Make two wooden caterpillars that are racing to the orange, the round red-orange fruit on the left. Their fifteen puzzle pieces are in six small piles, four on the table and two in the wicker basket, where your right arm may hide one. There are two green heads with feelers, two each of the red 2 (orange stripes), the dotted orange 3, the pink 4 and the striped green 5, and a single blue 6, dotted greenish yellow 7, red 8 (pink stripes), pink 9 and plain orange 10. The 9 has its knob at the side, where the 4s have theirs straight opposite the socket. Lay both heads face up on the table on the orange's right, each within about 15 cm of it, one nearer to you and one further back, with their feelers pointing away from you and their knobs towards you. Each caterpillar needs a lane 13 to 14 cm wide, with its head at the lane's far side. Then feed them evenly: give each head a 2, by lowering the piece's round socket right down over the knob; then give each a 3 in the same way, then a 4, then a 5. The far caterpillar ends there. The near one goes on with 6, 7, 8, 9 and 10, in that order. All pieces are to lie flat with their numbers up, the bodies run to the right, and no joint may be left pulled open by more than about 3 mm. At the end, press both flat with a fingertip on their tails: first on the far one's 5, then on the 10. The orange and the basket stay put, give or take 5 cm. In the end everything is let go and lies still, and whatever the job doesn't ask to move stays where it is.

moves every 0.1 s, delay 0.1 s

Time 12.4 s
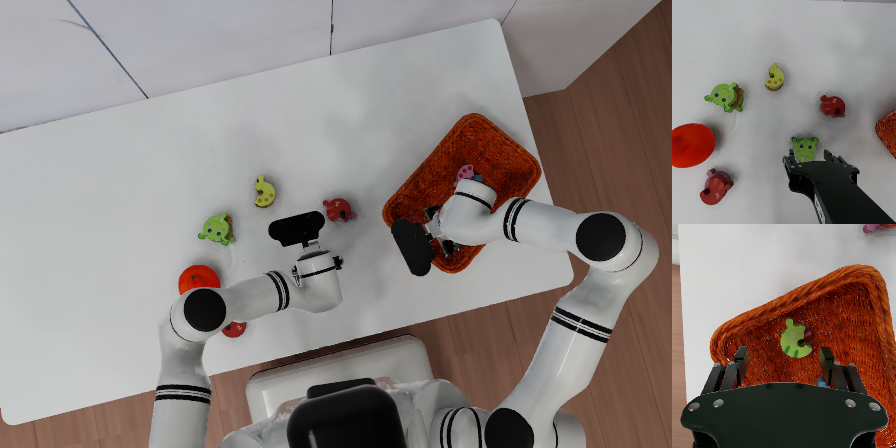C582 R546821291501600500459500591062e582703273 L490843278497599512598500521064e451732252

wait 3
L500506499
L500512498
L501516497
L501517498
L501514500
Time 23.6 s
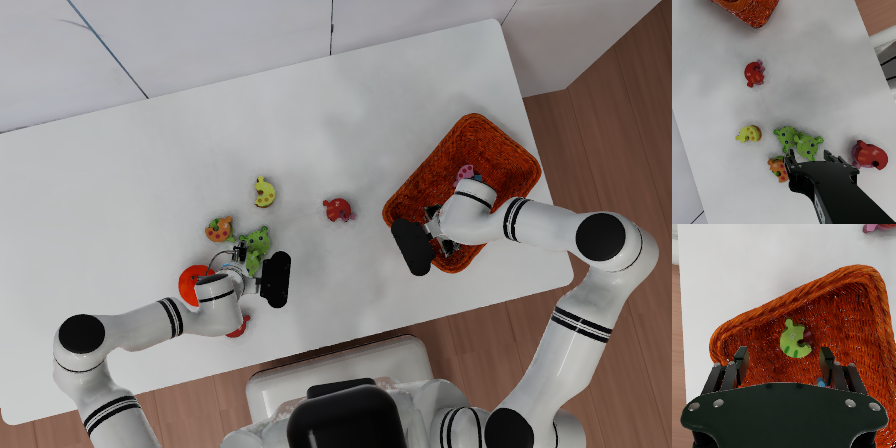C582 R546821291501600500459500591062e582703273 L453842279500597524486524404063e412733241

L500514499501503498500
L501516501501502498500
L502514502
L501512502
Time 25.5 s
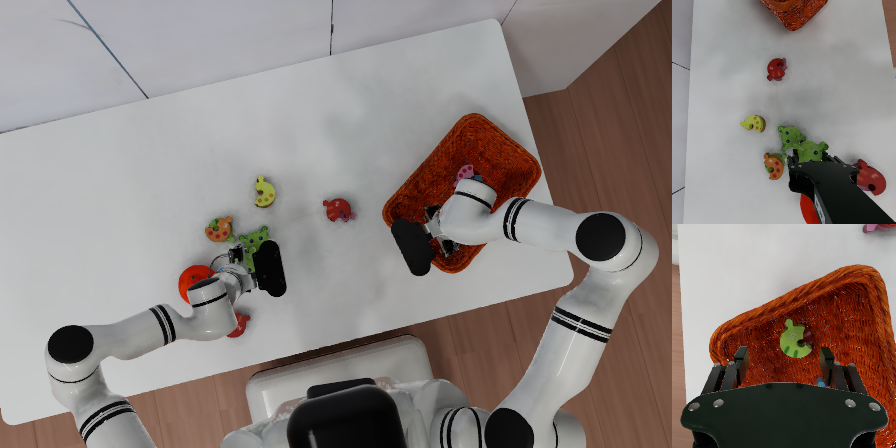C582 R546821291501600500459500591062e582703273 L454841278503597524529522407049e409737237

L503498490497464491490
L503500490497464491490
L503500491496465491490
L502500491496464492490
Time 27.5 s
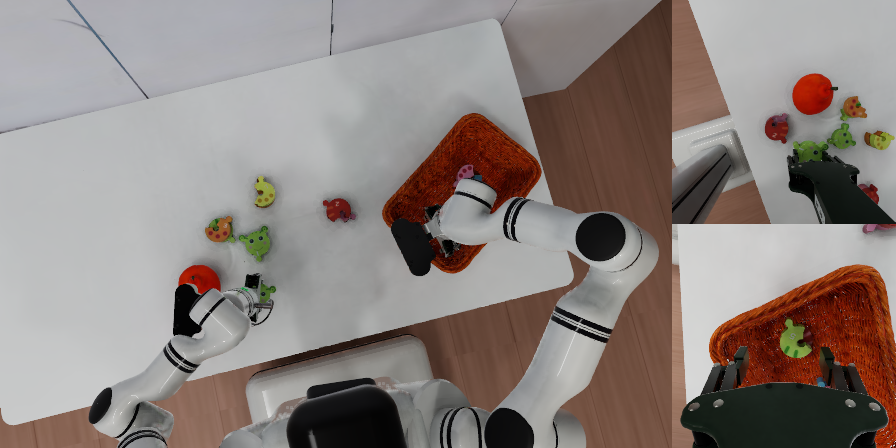C582 R546821291501600500459500591062e582703273 L461841262508599511495489599049e421767214

L504504491495465496490e507506493
L503505493496470497490
L504506493496474497490
L503510493497479497490
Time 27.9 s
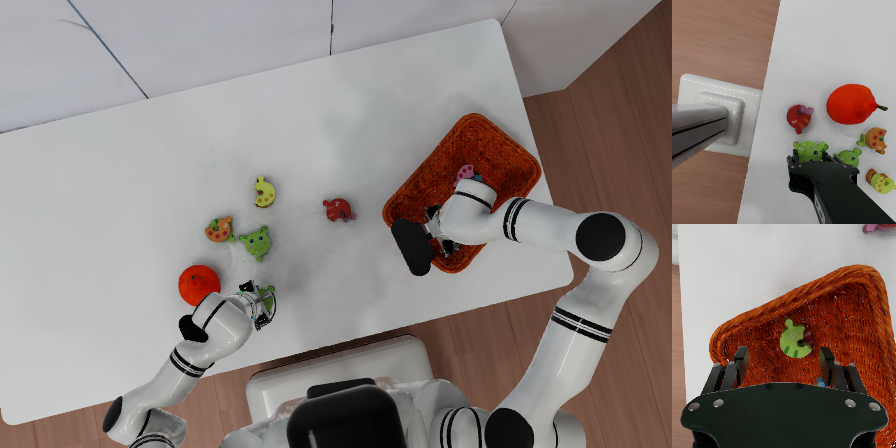C582 R546821291501600500459500591062e582703273 L462844260509599509450497586049e424770211

L503512494497483498490e500501495
L502515497498490499490e494498500
L499516501
L498511501
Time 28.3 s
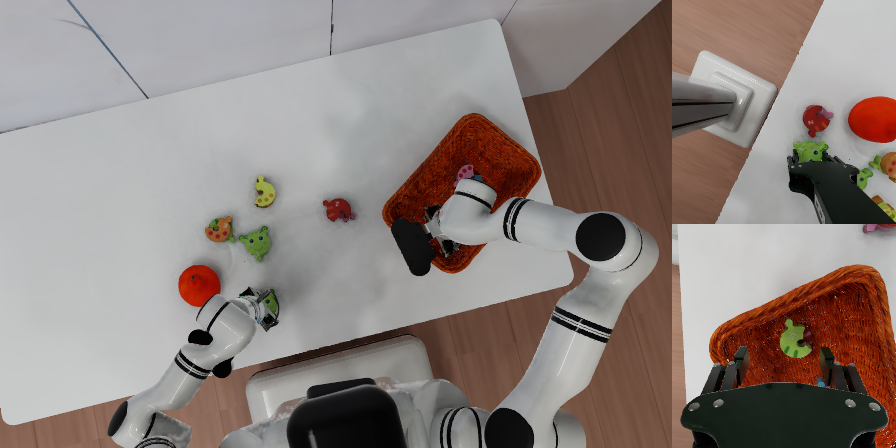C582 R546821291501600500459500591062e582703273 L463850258509599507437500578049e425771209

L499507500
L500504500500499500515e490495504
L500501500500499500515e488493506
L497499502501501500511
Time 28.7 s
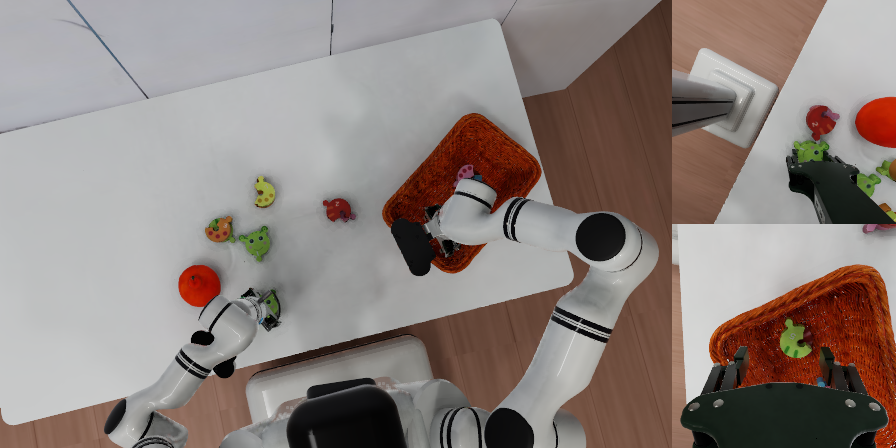C582 R546821291501600500459500591062e582703273 L463852258509599507436500577061e424771210

L498500501
hold
hold
hold
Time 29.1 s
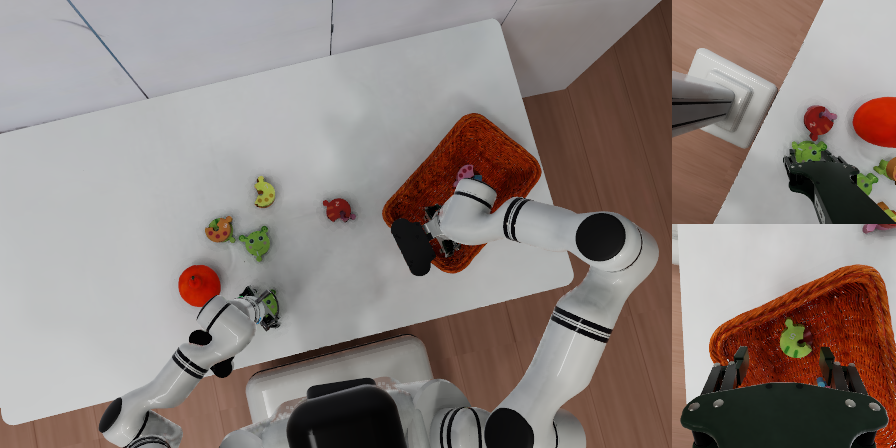C582 R546821291501600500459500591062e582703273 L463851258510599508437500578063e422770210

L499499500
L500498501
L500495501
L500493501
L499484501e491491511
L498474501500501501500e488488515
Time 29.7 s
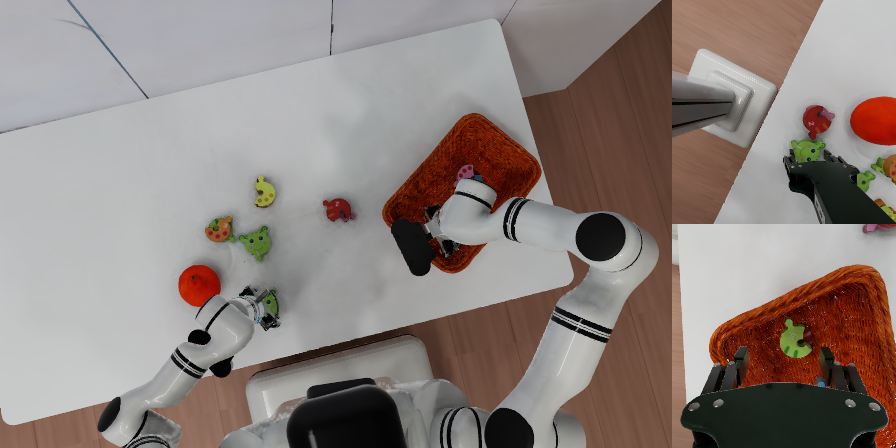C582 R546821291501600500459500591062e582703273 L464848258510599508437501577063e421768212

L488476497500512504500
L481482491499520505500
L475488486498524506500
L472490484498527507500
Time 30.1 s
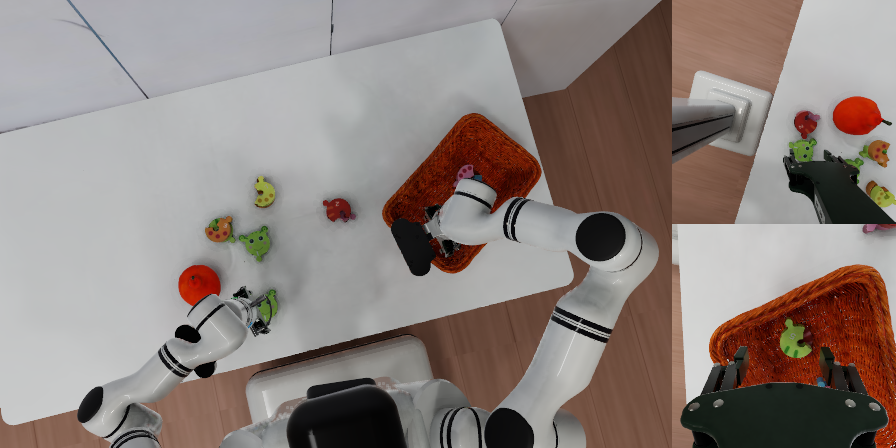C582 R546821291501600500459500591062e582703273 L458840254506600504459499591063e414763215

L473494485497524506500
L475497487497520505500
L483502492499512503500
L489507496500504501500
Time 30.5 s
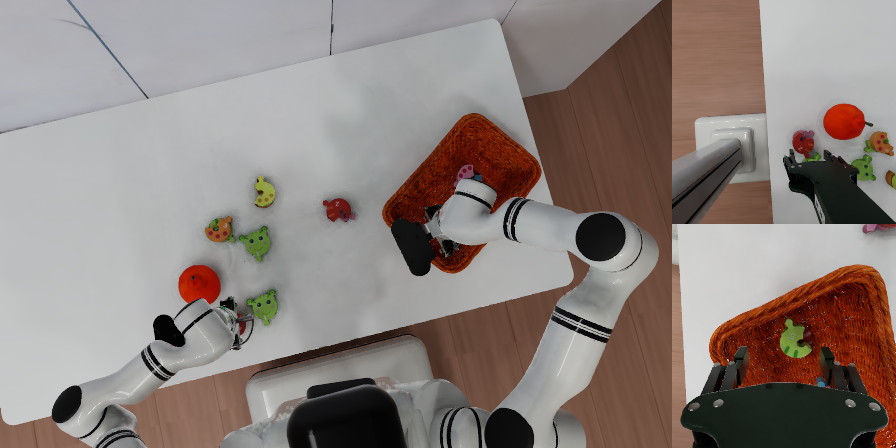C582 R546821291501600500459500591062e582703273 L448839249500600500488500599063e408758216

L495505498
L497502500
hold
hold
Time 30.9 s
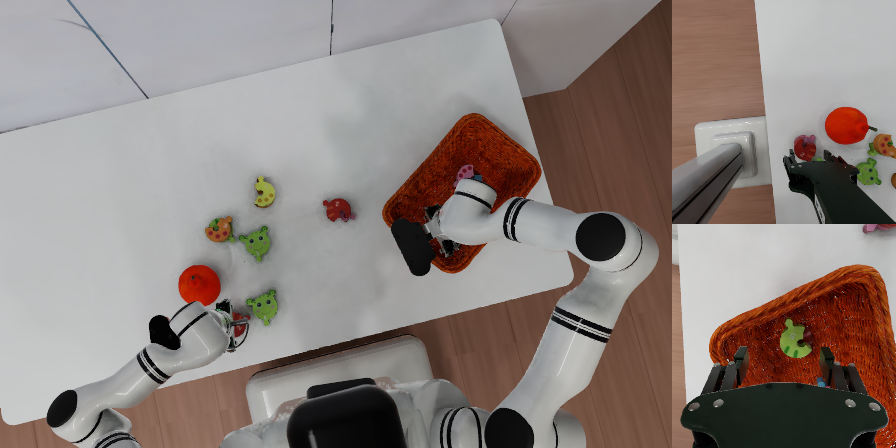C582 R546821291501600500459500591062e582703273 L447840248500600500489500599063e406756216

hold
Le494489508
Le488478516
L499498503e488472521
L499499501e490470522
Le491466524
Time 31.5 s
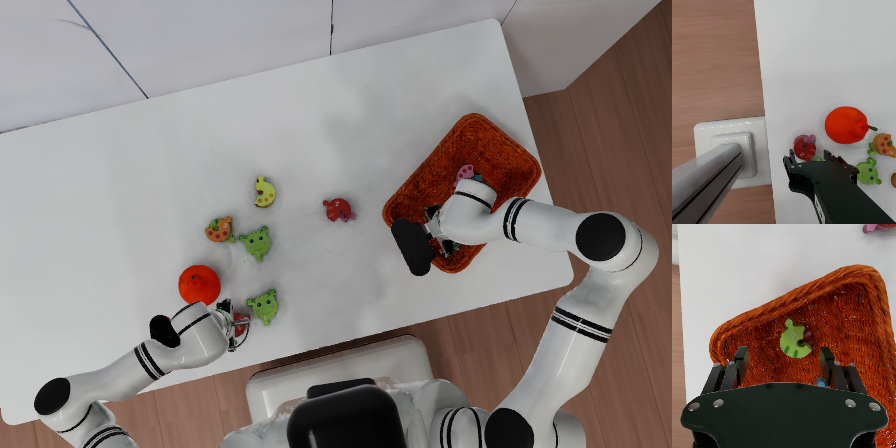C582 R546821291501600500459500591062e582703273 L448840249500600500489500599063e404749221

L498499499e494462526
L497499500e497460528
L497499499e500459528
L496499499e504458528
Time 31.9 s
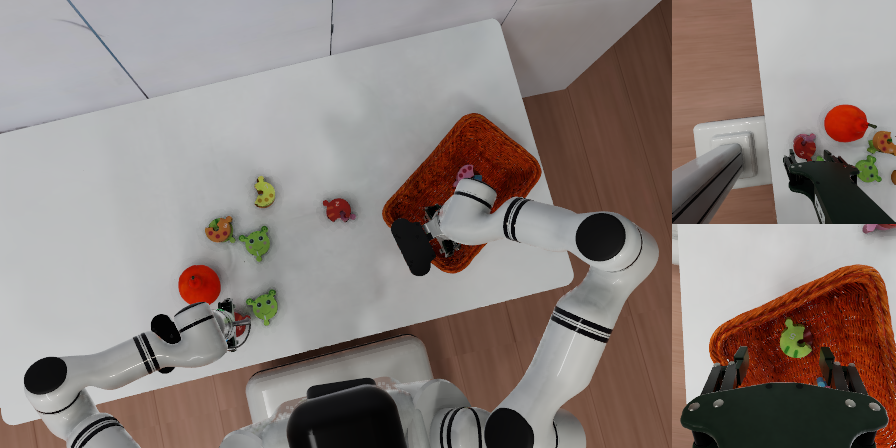C582 R546821291501600500459500591062e582703273 L448840249500600500490500600063e403739229

L496499499e508458528
L496499500e512459528
L496499500e511468521
L495499501
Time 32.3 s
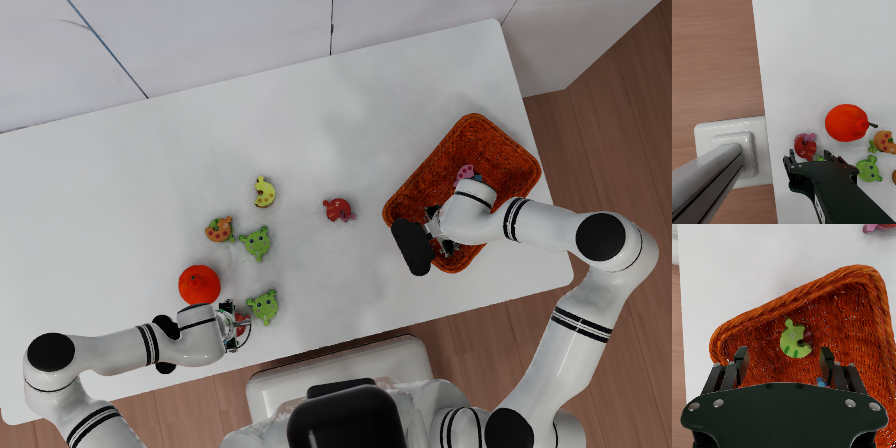C582 R546821291501600500459500591062e582703273 L449840249501600501490499600063e404729236

L495500498
L496501498
L498500499
hold
